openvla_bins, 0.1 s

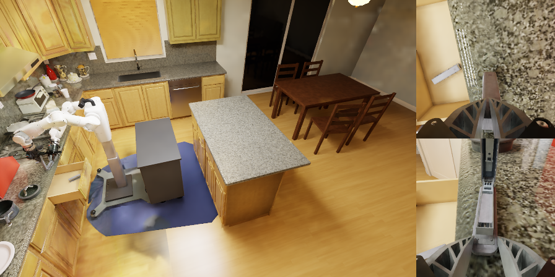R -1508 222 1986, 13 93 -34, -99 10 -11, 27. L -1495 204 1830, 0 77 64, -99 8 -10, 4. Camera 1444, 0 -77 -64

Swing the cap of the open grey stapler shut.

128 128 128 128 128 128 0 128 124 136 128 128 128 11
